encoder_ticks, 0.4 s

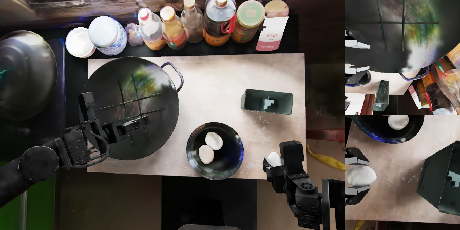R joints 17 -72 42 -144 -89 25 -62, 174 -201 102, 32 6 -94, 20 -98 0, 39. L joints -57 89 -100 -127 127 15 8, 294 210 163, 32 -63 -71, 12 -71 69, 35. Camera 280 12 871, 5 14 -99, 1 -99 -14
2238,1229,2521,410,1037,2333,1346,39,1403,3060,913,604,3489,2216,2137,35

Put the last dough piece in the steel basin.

2215,1407,2536,433,1034,2369,1209,37,1403,3060,913,604,3489,2216,2137,35
